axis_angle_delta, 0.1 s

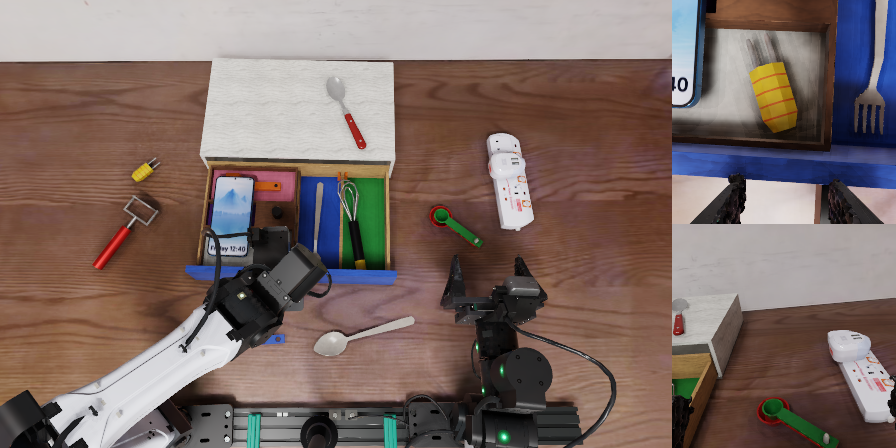R 243 -264 177, 100 -3 -9, -3 -100 -3, 93. L 245 77 92, 46 3 -89, 1 -100 -3, 39. Camera 75 -21 866, 32 -1 -95, -1 -100 1

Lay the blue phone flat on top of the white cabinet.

right position: 0.0 0.0 0.0
left position: 4.4 3.3 2.3; rotation: -0.02 0.01 -1.00 2.8; gripper: 3.9
